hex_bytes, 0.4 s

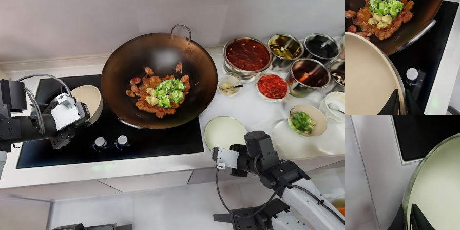R 187 705 192, -43 81 40, 15 -37 92, 6. L -246 503 232, 51 74 44, 46 20 -87, 7. Camera 783, 0 89 46, 100 0 0

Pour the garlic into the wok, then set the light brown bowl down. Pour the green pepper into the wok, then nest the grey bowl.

7FD7F98028067FD7FFFFF800800800800800800FFF
